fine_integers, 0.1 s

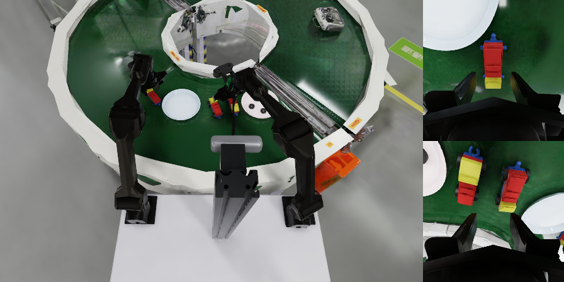R 464 -24 113, 38 22 -90, -51 86 0, 46. L 522 315 62, 21 15 -97, -63 78 -2, 53. Camera -191 30 936, 47 0 -88, 3 -100 1
46392,-2366,11289,-7093,26058,1597,4575,52160,31517,6162,-9699,27238,1011,5289

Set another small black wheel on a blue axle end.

46414,-2350,11290,-7101,26060,1600,4566,52213,31493,4622,-9805,27285,1067,5394
